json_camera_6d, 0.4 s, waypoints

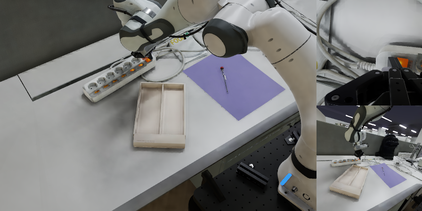R -36 -200 1528, 22 47 85, -73 66 -18, 0. Camera 1115, 0 -64 -77
{"arm": {"position": [-0.036, -0.200, 1.528], "rotation": [0.647, 0.584, -0.491, -0.730, 0.659, -0.178], "gripper": 0.000}}

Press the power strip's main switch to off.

{"arm": {"position": [-0.036, -0.202, 1.527], "rotation": [0.646, 0.584, -0.492, -0.731, 0.659, -0.178], "gripper": 0.000}}
